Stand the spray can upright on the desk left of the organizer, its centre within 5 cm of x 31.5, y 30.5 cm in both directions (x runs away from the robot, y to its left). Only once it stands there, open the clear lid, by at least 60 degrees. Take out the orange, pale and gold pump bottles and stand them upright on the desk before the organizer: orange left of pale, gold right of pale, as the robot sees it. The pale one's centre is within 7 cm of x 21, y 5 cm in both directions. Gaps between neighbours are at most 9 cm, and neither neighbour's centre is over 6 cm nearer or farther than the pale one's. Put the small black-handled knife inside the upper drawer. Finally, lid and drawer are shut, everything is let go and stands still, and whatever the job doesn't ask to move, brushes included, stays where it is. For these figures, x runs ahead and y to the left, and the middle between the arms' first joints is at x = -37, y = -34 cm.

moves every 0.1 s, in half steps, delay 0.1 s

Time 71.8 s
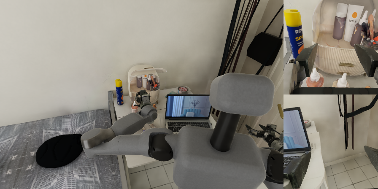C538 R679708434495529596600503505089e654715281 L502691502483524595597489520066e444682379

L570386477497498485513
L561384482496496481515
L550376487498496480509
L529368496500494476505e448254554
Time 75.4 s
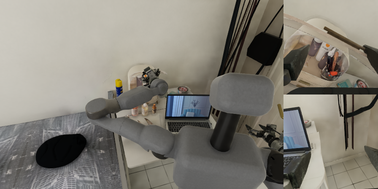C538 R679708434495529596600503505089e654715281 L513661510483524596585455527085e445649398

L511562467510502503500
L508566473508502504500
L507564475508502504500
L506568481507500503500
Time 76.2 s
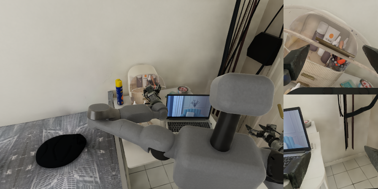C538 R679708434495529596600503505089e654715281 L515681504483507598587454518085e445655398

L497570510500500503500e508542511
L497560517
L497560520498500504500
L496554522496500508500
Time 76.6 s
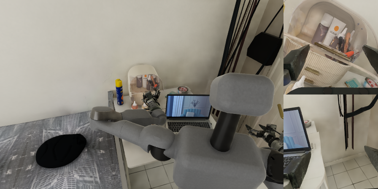C538 R679708434495529596600503505089e654715281 L514695507483506598588455518085e447662400

L496552525494500509500e509534506
L495546531490502517500e507534503
L493540535487502524500
L493532542485502528500
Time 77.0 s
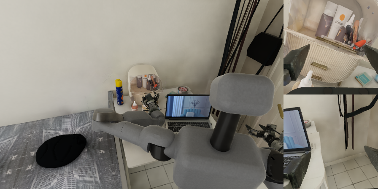C538 R679708434495529596600503505089e654715281 L513705513483511598593468520085e448666402

L494528546482504527500
L491518546483504524500
L491512543485504523500
L492506545488504518500
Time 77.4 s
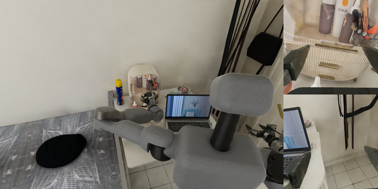C538 R679708434495529596600503505089e654715281 L511711520483521596597486520085e450665405

L492502547492502513500e509508513
L492504545494502512500e510510515
L494508543493502510500
L494504526495502506500
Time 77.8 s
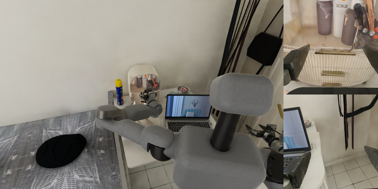C538 R679708434495529596600503505089e654715281 L510713530483526595598499518085e451665407

L498494511
L497476468494504499500
L494456433487510499500
L498436418486514498500
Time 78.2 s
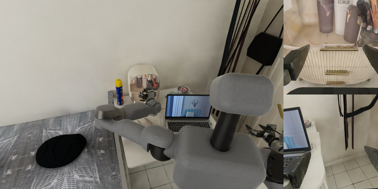C538 R679708434495529596600503505089e654715281 L507710525486532594599501515085e448662402

L505434413486516498500
L504434412486516498500
L502436413486514498500
L503436414489514498500
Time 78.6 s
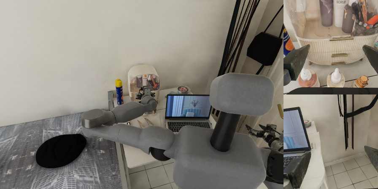C538 R679708434495529596600503505089e654715281 L506699506495544590600501505085e440656384

L503436417489514498500
L502458452494508499500
L505474489
L506496498
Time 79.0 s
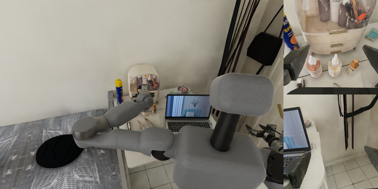C538 R679708434495529596600503505089e654715281 L506692496501549587600500499085e436653371

L504498499
L504498499
L503498500
hold
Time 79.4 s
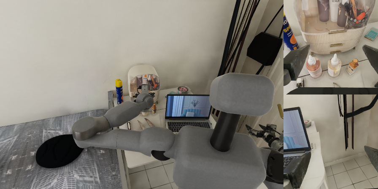C538 R679708434495529596600503505089e654715281 L506692496501549587600500499085e436653371

hold
hold
hold
hold
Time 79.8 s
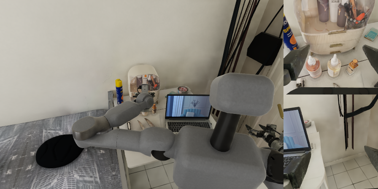C538 R679708434495529596600503505089e654715281 L506691496501549587600500499085e436653371

hold
hold
hold
hold
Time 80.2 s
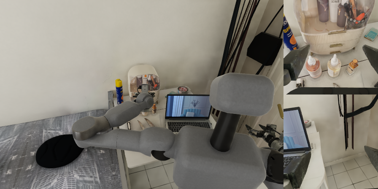C538 R679708434495529596600503505089e654715281 L506691496501549587600500499085e436653371

done
